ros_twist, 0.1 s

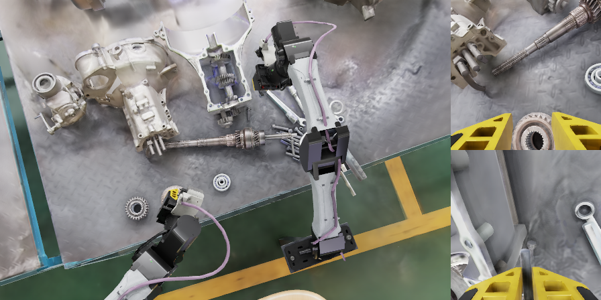R 495 -298 105, 11 38 -92, -12 -91 -39, 7. L 258 12 156, 74 -31 -60, -58 -75 -31, 29. Camera 130 -64 1187, 20 -7 -98, -33 -94 0

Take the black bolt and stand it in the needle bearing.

right_twist: {linear: {x: -0.046, y: 0.030, z: -0.040}, angular: {x: -0.04, y: 0.33, z: -0.05}}
right_gripper: {position: 0.002}
left_twist: {linear: {x: 0.013, y: -0.064, z: 0.021}, angular: {x: -0.08, y: -0.36, z: -0.09}}
left_gripper: {position: 0.029}
